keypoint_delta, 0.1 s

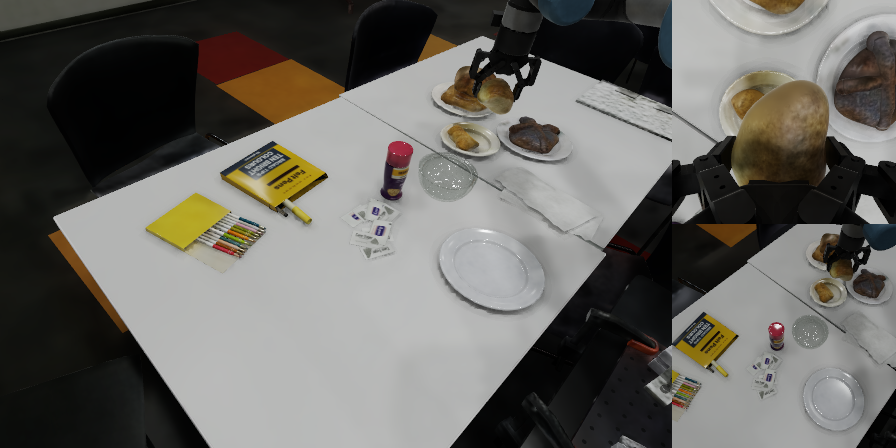R 401 474 918, 0 100 -1, 99 0 -13, 77. Camera 608, 5 71 71, 100 -7 0

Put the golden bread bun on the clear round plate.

R496499494505501499497500503
